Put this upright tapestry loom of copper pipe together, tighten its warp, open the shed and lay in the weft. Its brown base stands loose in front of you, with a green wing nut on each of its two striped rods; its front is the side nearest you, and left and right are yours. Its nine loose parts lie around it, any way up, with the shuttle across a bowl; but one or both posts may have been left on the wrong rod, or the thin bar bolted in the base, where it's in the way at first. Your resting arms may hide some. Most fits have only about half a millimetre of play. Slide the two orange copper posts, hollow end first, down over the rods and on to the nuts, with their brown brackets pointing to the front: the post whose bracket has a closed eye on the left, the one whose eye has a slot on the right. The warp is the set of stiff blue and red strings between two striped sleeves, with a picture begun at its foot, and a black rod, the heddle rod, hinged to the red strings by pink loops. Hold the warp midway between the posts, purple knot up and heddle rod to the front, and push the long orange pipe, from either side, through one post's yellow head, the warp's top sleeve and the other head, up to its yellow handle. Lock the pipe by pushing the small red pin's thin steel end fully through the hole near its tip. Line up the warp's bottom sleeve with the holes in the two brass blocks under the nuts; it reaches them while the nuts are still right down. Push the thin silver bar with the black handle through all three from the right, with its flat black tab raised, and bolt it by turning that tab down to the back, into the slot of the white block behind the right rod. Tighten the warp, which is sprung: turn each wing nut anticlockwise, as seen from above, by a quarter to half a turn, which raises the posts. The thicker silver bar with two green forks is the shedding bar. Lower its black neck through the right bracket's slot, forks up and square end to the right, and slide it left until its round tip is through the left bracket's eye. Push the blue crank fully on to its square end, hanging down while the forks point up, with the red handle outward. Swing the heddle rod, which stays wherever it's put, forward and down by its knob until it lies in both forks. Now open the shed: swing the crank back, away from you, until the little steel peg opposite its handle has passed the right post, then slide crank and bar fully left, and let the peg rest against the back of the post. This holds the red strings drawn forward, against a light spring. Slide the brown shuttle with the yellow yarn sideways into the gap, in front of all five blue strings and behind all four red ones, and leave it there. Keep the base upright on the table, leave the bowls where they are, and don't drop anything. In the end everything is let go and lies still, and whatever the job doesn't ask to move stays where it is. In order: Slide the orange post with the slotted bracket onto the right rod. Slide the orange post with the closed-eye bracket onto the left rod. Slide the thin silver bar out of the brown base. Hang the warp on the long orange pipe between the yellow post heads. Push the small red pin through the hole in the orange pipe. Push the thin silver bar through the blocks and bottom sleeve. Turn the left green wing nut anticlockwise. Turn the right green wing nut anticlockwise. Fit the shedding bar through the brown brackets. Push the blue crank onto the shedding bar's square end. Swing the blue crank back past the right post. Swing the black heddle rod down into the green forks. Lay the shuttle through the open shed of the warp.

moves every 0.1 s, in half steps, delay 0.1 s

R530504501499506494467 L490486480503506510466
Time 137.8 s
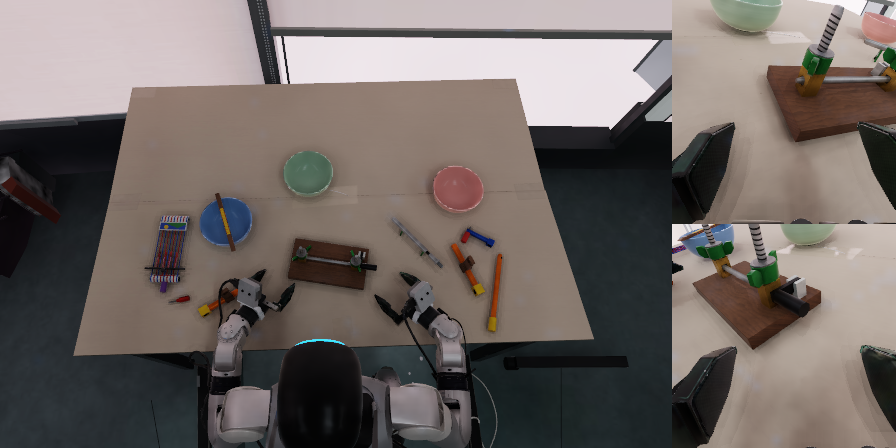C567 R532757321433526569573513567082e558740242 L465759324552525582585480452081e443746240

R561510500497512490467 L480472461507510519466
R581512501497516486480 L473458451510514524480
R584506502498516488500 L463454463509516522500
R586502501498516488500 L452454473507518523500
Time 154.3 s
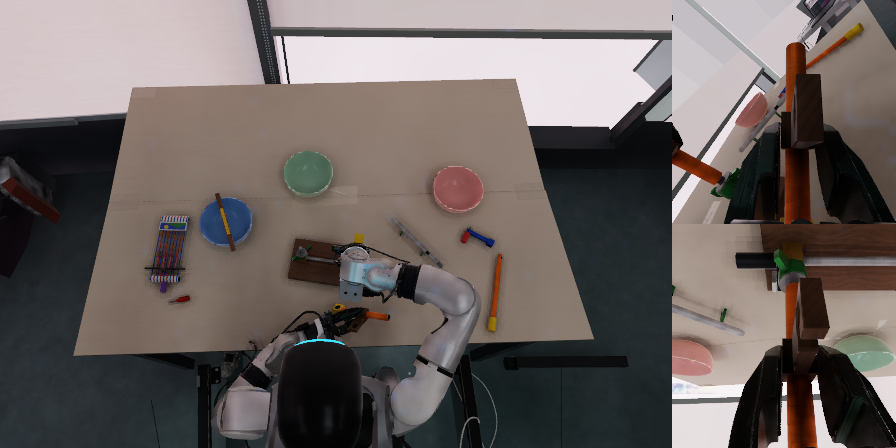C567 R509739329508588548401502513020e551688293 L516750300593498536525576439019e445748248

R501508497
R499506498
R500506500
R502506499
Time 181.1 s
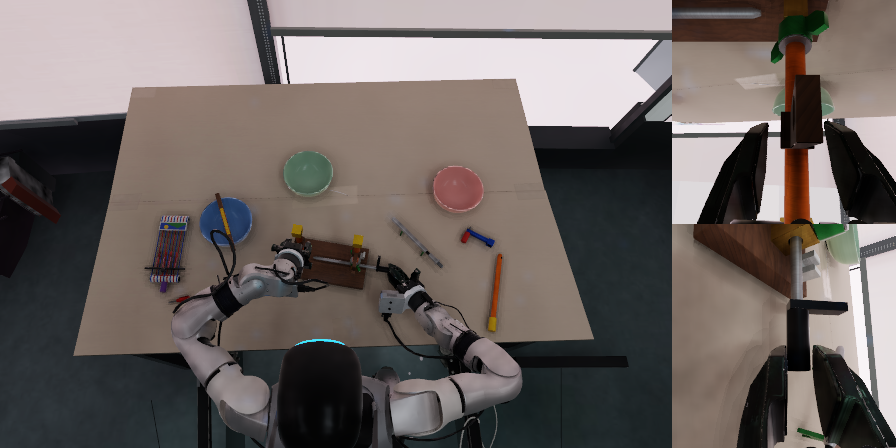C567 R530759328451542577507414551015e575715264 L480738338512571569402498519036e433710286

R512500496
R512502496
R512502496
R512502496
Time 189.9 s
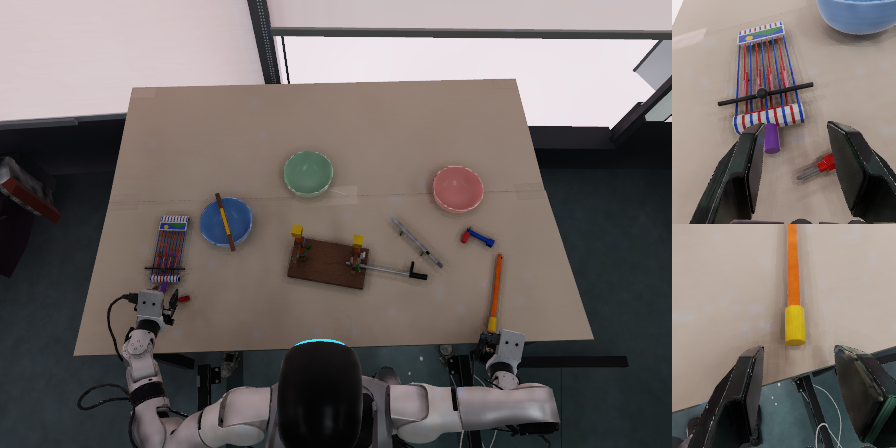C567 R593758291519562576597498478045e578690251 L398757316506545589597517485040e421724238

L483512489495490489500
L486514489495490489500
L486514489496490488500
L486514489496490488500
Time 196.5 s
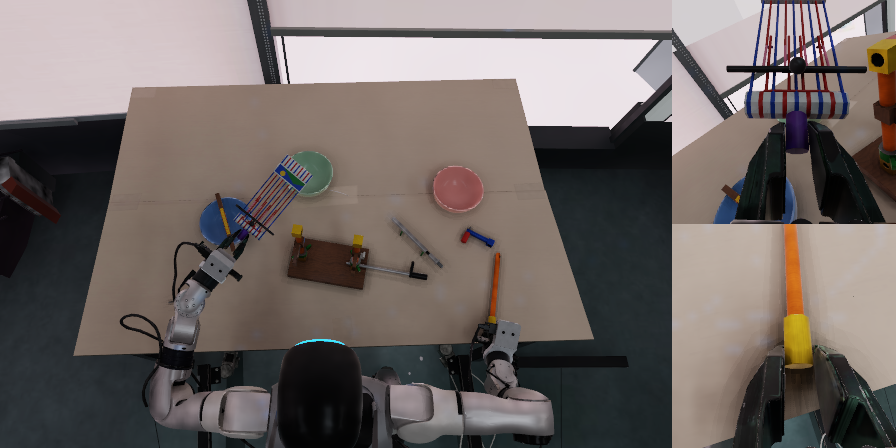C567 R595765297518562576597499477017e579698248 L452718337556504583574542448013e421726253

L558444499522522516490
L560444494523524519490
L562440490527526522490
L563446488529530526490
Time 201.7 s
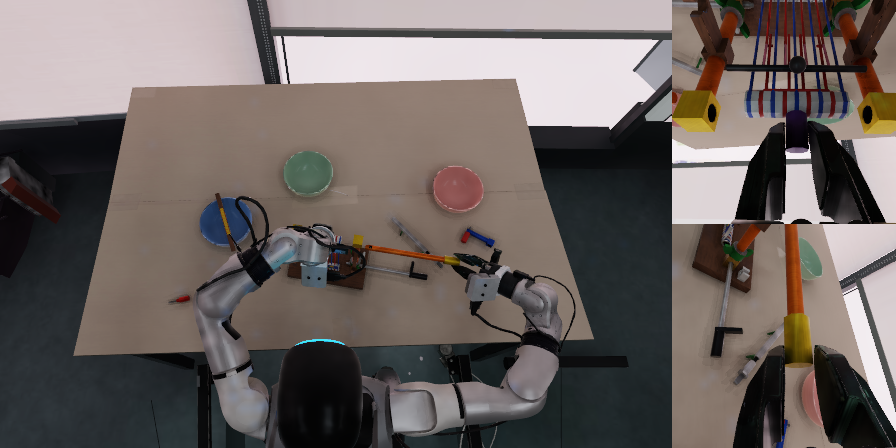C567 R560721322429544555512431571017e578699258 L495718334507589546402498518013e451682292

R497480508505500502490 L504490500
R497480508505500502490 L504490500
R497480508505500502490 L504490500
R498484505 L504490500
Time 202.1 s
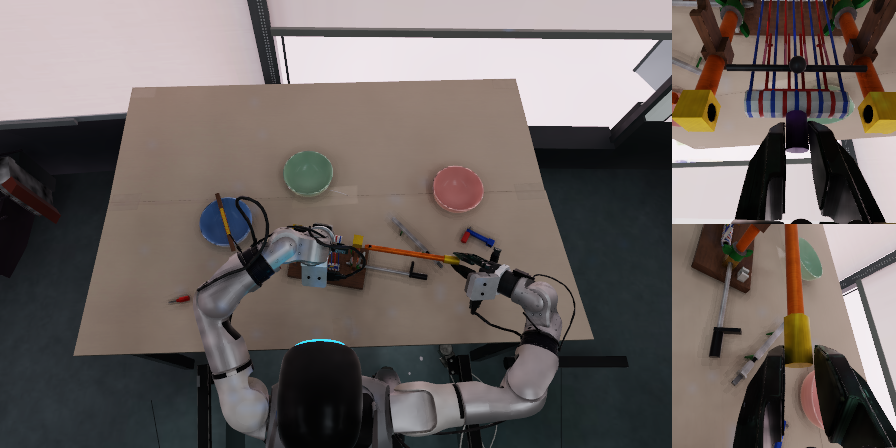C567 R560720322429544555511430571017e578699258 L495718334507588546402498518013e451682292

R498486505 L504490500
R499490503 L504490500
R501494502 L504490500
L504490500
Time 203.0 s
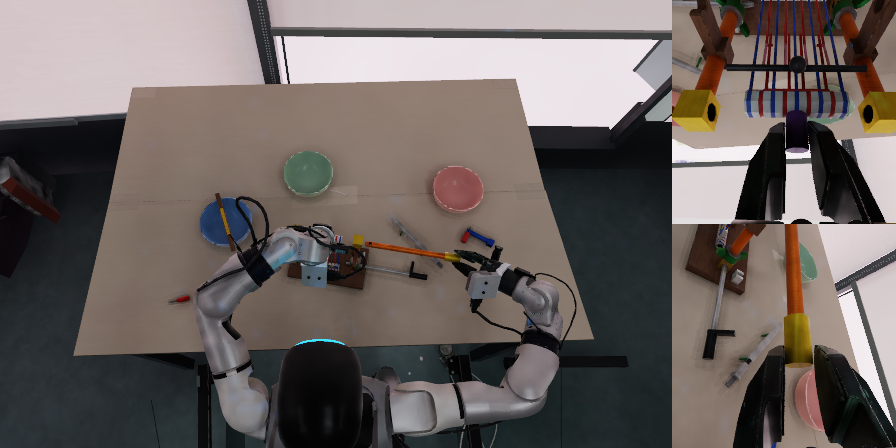C567 R560718323429543556512429570017e578699258 L495718334507588546402498518013e451682292

L505486502512502496490
L505488502508502498490
R497506499 L505488502
R493506499 L504488500
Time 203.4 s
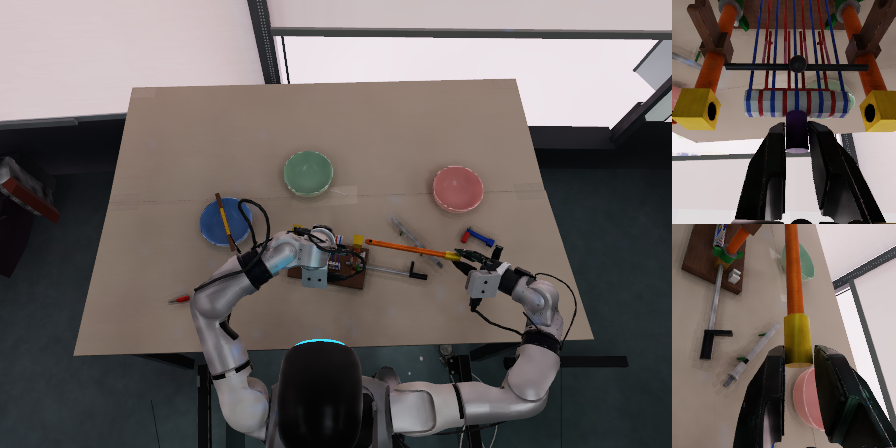C567 R560718323429542557513429569017e578698258 L495718334507586550402498518014e450682291

R491504500 L504488500
R489504501 L504488500
R489504501 L504488500
R491504500 L504488500
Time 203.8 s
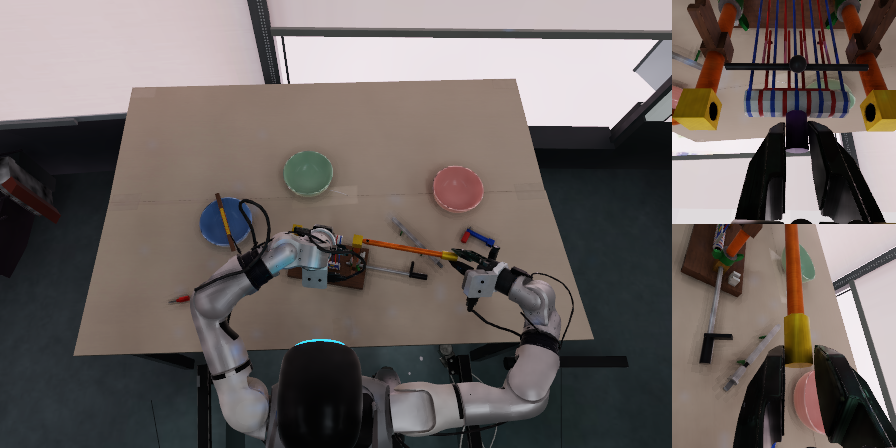C567 R558718323430542557513429569017e578697257 L495718334507586550402498518013e450682291

R489504501 L503490501
R488502502 L503492501
R486502503 L503494501
R483500502
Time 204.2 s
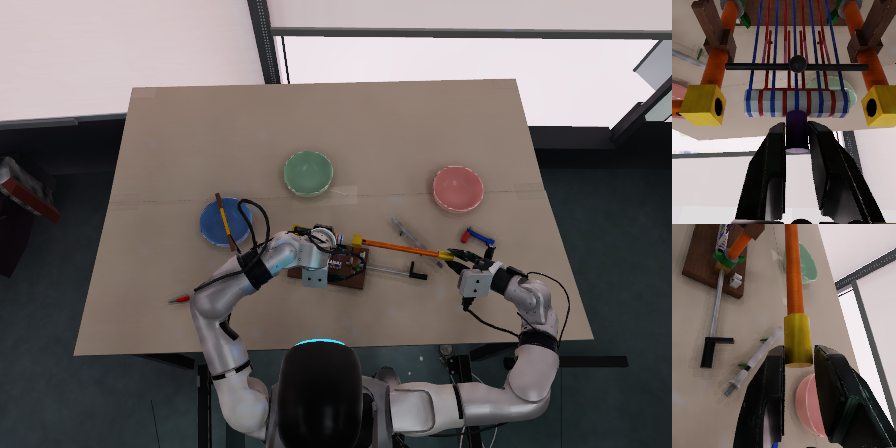C567 R556718323430543556513429570017e578696257 L496717335508586551402498519013e450682291

R486500503
R486500503
R486500503
R486500503
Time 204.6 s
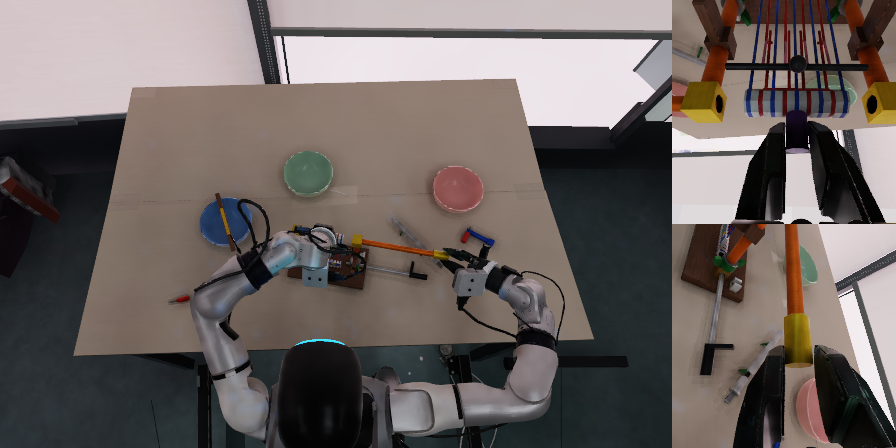C567 R554718324430543556513430570017e578694257 L496717335508585551402498519013e450681291

R486500503
R484500504
R488500502
R492500502
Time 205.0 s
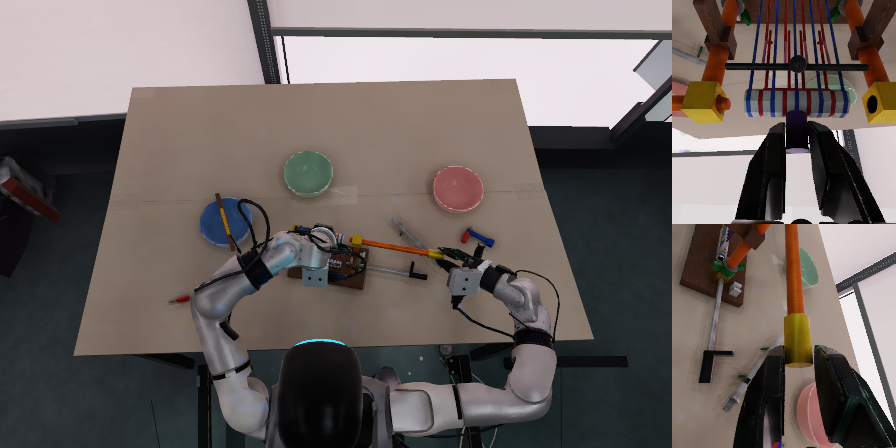C567 R551718324430543556513430570017e578693257 L496717335508585551402498519013e450681291

hold
hold
hold
hold
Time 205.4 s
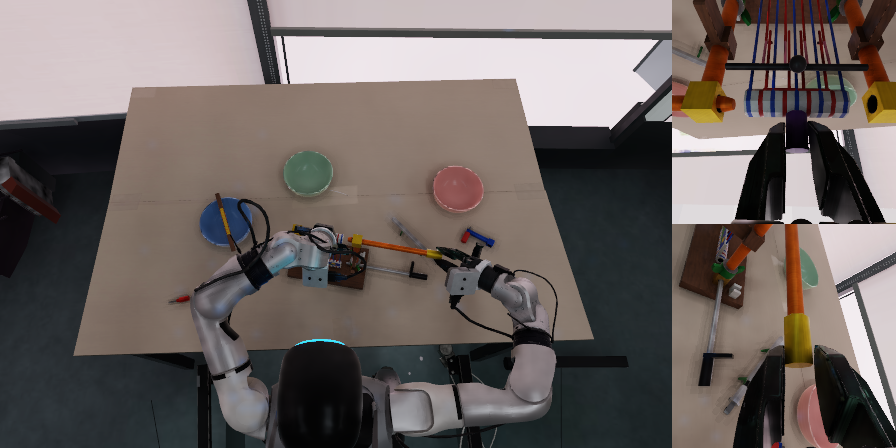C567 R550718324430543556513430570017e578693257 L496717335508585551402498519013e450681291

hold
R494500501
R489500501
R486500503
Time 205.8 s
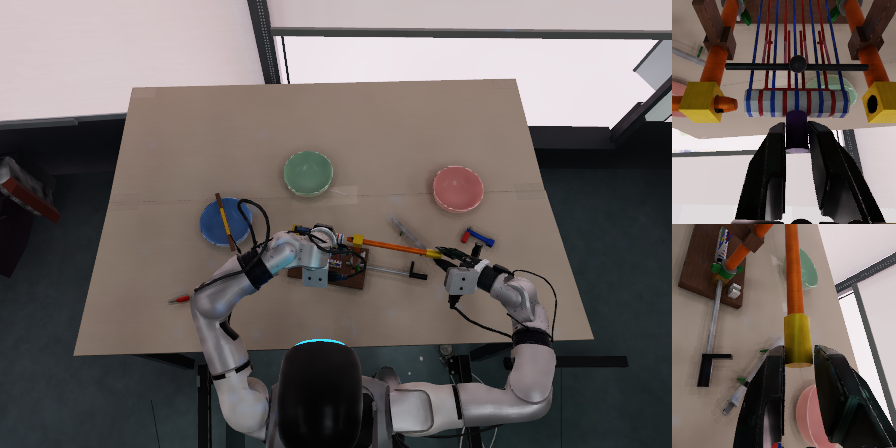C567 R550718325430543557513429570017e578693257 L496717335508585551402498519013e450681291

R486500503
R486500503
R485500501
R483500502
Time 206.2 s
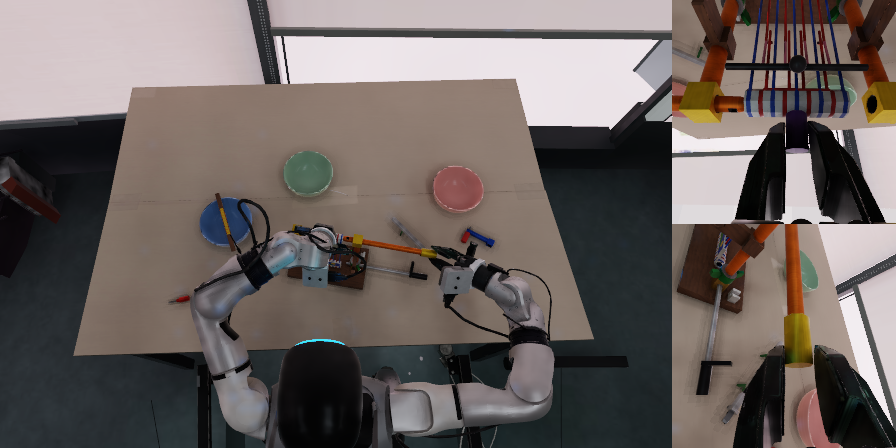C567 R547718325430543557513429570017e578692257 L496717335508585551402498519013e450681291

R484500504
R487500505
R487500505
R485500506
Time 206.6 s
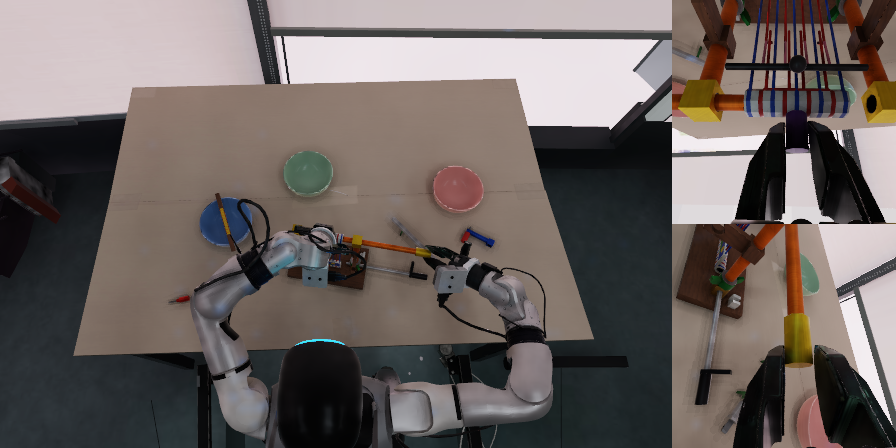C567 R545718325430544556512429570017e578692257 L496717335508585551402498519013e450681291

R487500505
R487500505
R486500503
R487500505
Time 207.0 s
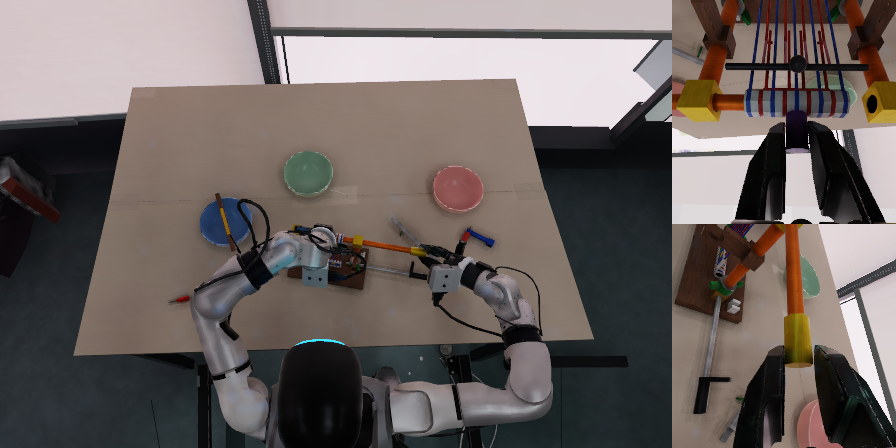C567 R542718326430544556512429570017e577692257 L496717335508585551402498519013e450681291

R487500505
R485500506
R486502503
R486502503
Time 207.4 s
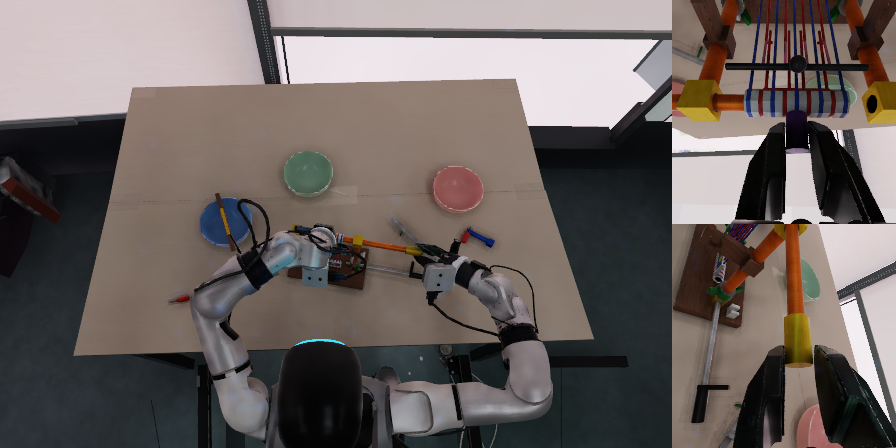C567 R540718326430544556512429570017e577692257 L496717335508585551402498519013e450681291

R484500504
R485500506
R485500506
R485500506
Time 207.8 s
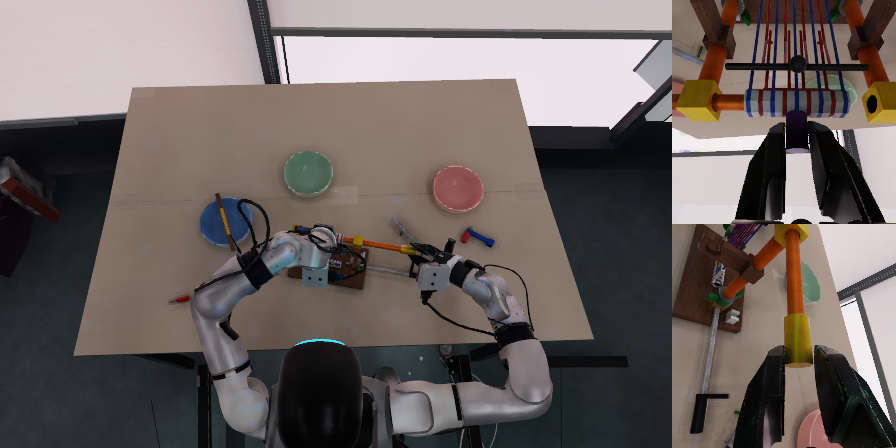C567 R537718327430544556512429570017e577692258 L496717335508585551402498519013e450681291

R486500503
R486500503
R484500504
R485500506
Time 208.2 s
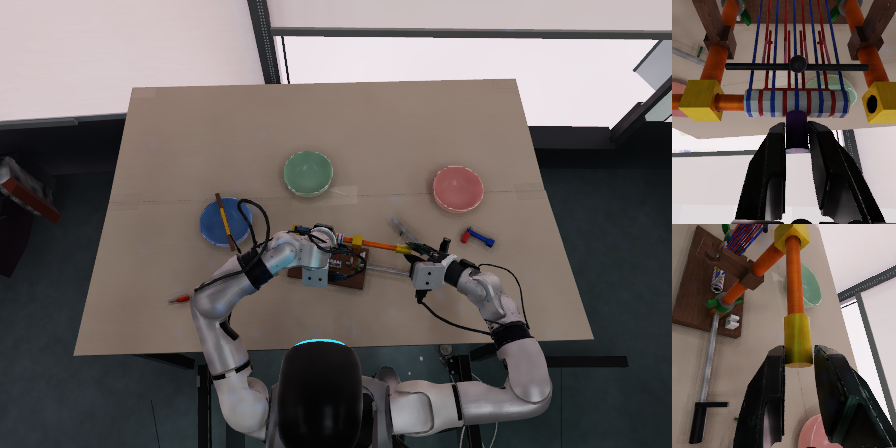C567 R534718327430544556512429570017e578693258 L496717335508585551402498519013e450681291

R485500506
R485500506
R487500505
R486500503
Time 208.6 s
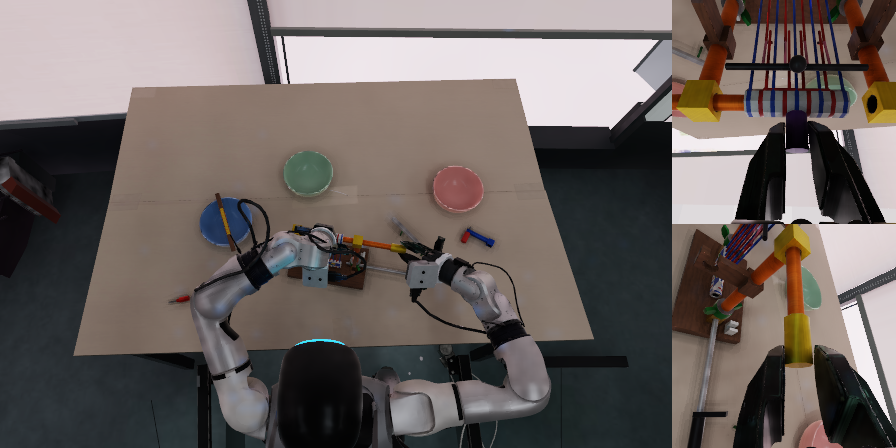C567 R532718328430544556512429570017e578694259 L496717335508585551402498519013e450681291

R484500504
R484500504
R485502506 Le500492496
R485502506 Le500490496
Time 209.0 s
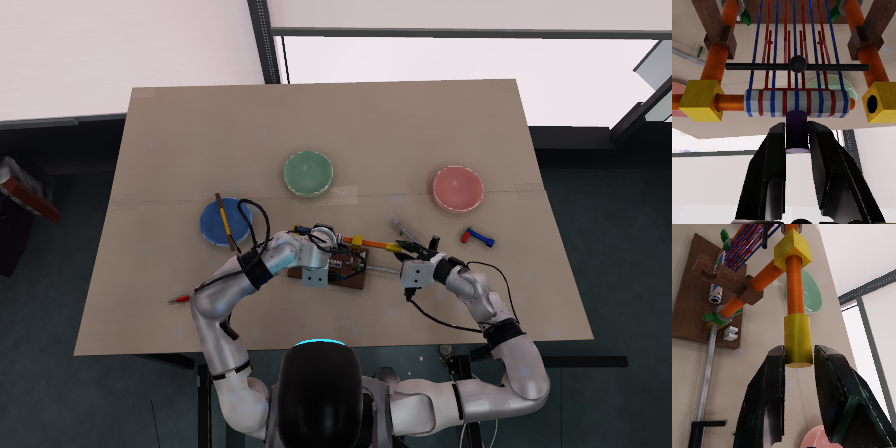C567 R529718328430544556512429570017e578695260 L496717335508585551402498519013e450681291

R484502504
R486500503
R486500503
R484500504
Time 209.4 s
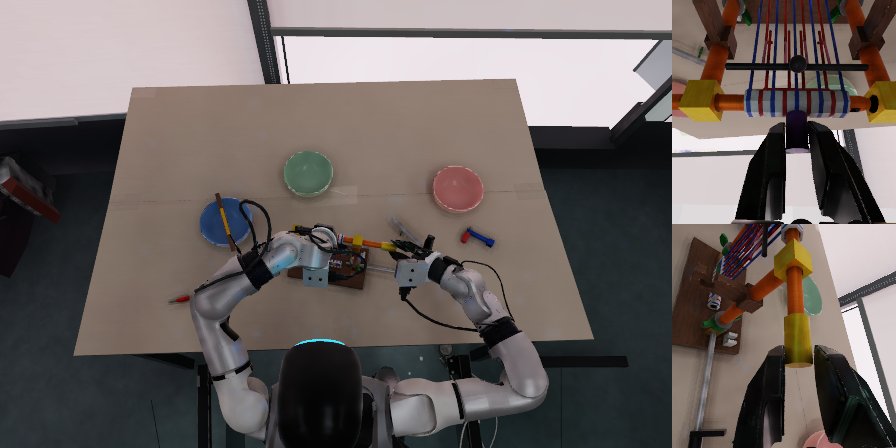C567 R527718328430544556512430570017e578696261 L496717335508585551402498519013e451680291

R484500504
R482500505
R482500505
R485500506
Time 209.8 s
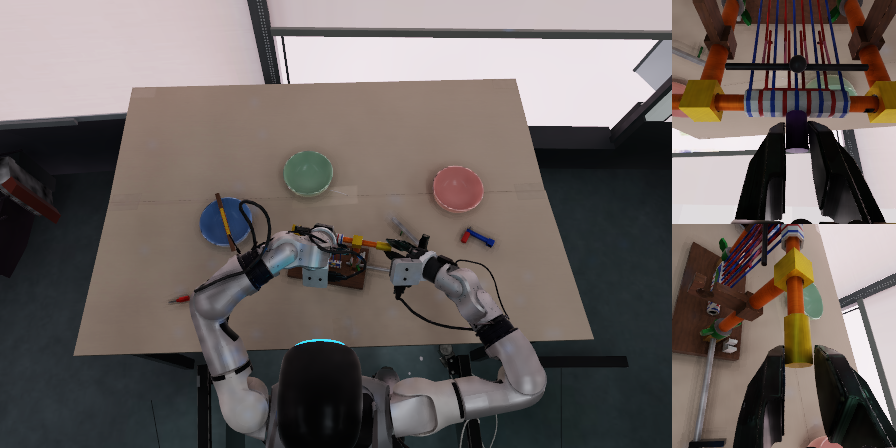C567 R524718329430544556512430570017e577697262 L496717335508585551402498519013e450680291

R485500506
R482500505
R484500504
R484500504
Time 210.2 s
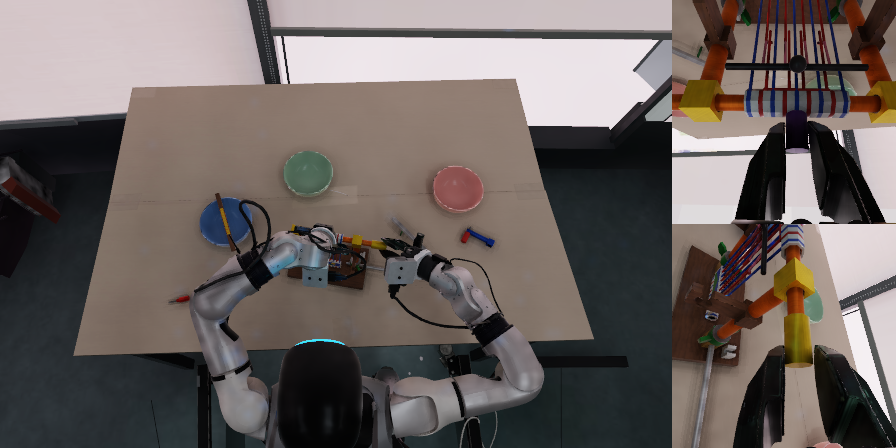C567 R522718329430544556512430570017e577698263 L496717335508585551402498519013e450680291

R482500505
R482500505
R482500505 L500500500502500499490
R482500505 L498502501505500497490
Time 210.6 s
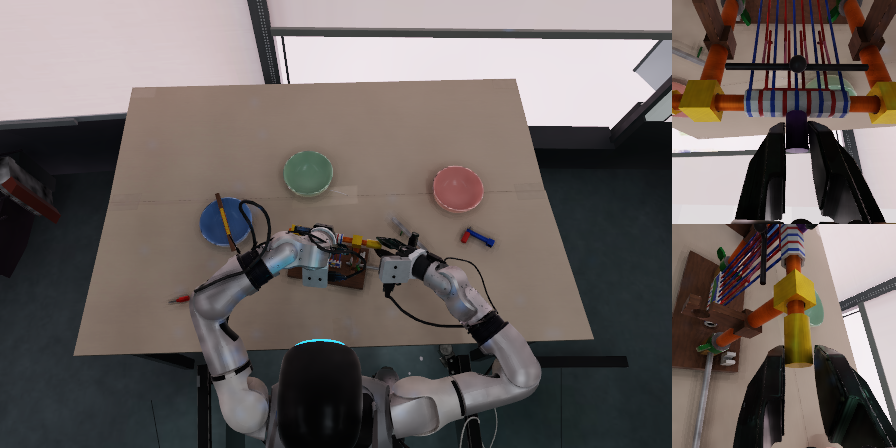C567 R519718330430544556512430570017e577700265 L496717335508585551402498519013e450680291

R485500506 L498502501505500497490
R491500505
R495500503
hold
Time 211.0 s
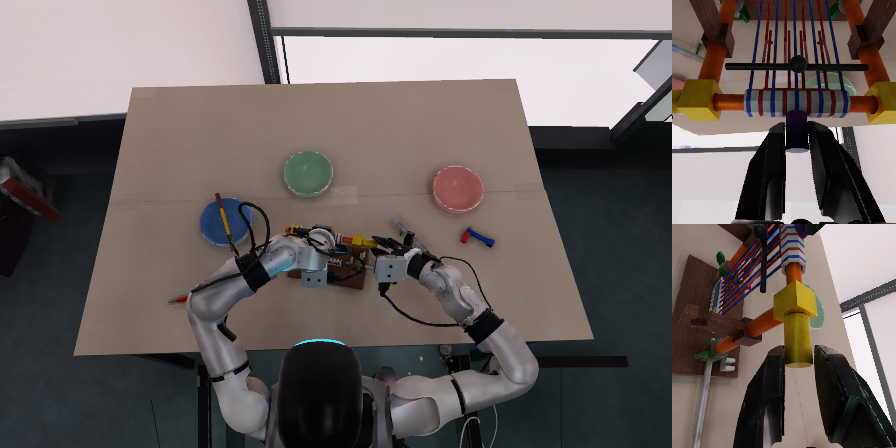C567 R517718330430544556512430570017e576701266 L495717335509584553402498519013e449680290

hold
hold
hold
hold
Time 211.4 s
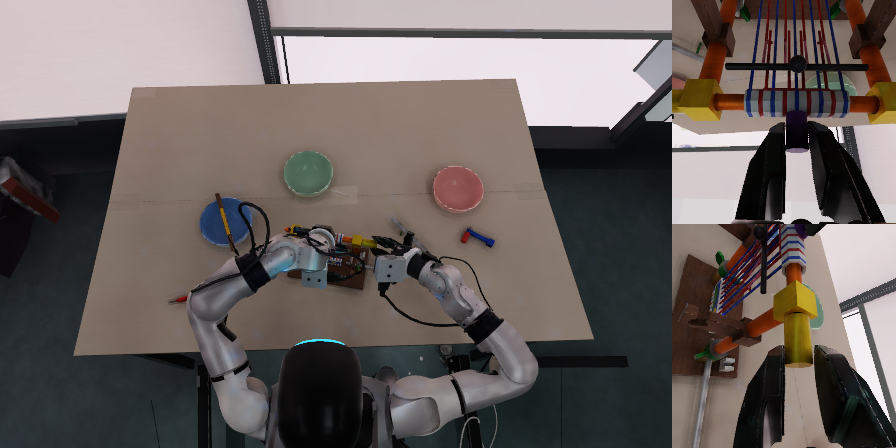C567 R517718330430544557512430570017e576701267 L495717335509584554402499519013e449680290

hold
hold
R500502500 L502502499500502500518
L502500499500502500518
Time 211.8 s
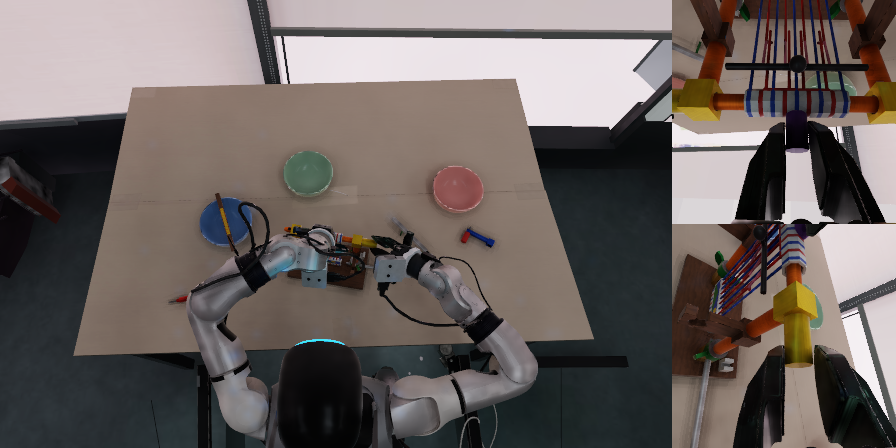C567 R517718331430544557512429570017e576701267 L495717335509584553402499519015e449680290

R499500498500498500518 L498482479501500502513
R499500498500498500518 L494462458
R512498492499498498512 L471474452495488494509
R523496488 L445496459486478487509
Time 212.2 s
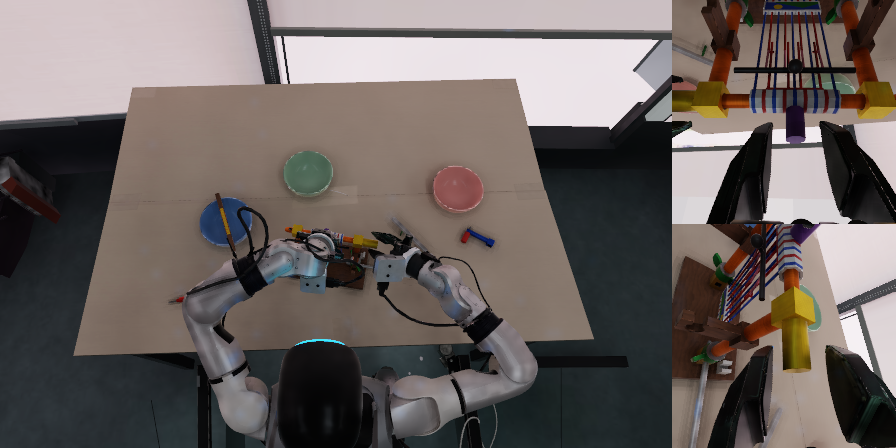C567 R517718331430543557512429569033e576701266 L494714331509584553402499519032e447679289

R521492489 L451508476487480489505
R518486491 L452518484486478489500
R521486489 L443524494485474488500
R520490490 L447520498488476490500
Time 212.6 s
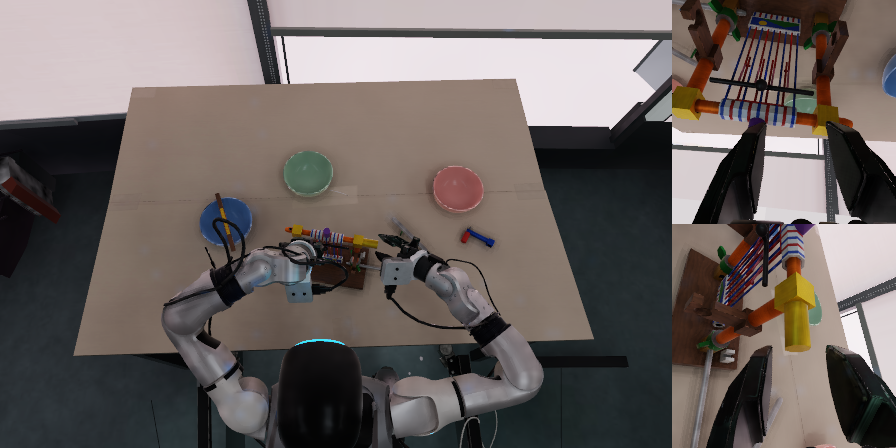C567 R521717329431544557511429569033e577698263 L485715327509587548400507505039e439680285

R517480498503500501500 L447526498486476491500
R522472507504500498500 L441530499486474489500
R520478508 L451524501488476490500
R515472517503502496500 L453526500488476490500
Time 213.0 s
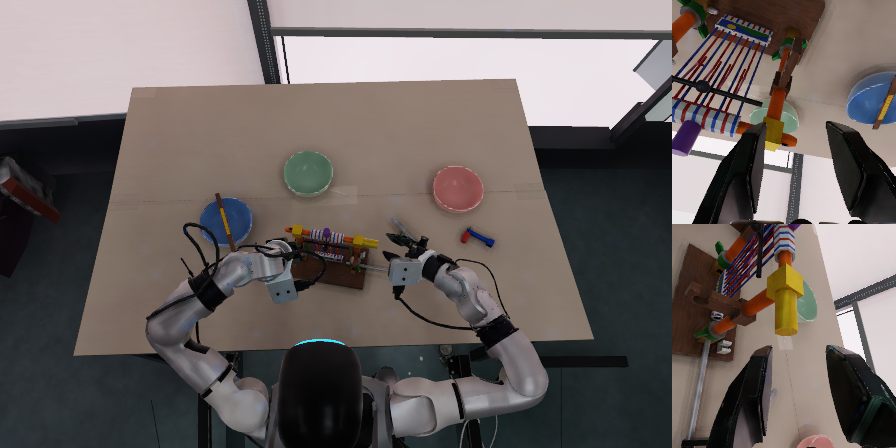C567 R524715329431544557510428568033e577695262 L474719327507590543402513488039e432683281

R511462526504502495500 L444532500486470489500
R509470522 L454526499486476491500
R500478527501502493500 L455526501488476490500
R489474535503502489500 L446530501487470489500
